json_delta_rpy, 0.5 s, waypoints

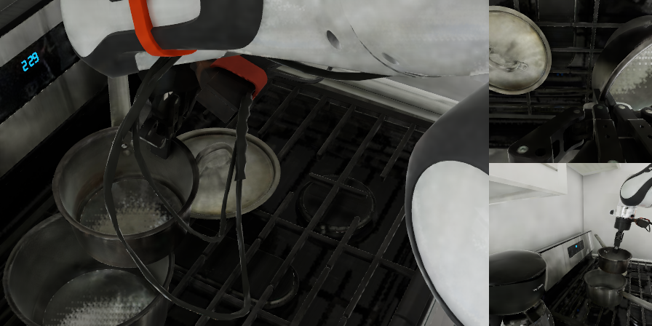R 587 -213 236, 18 3 -98, -19 98 0, 4. Camera 117 216 801, 46 -56 -68, -77 -63 0

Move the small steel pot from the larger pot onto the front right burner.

{"arm": {"position": {"x": -49.5, "y": -201.7, "z": -20.0}, "rotation": {"roll": 4.1, "pitch": 4.6, "yaw": 1.2}, "grip": 0.01}}
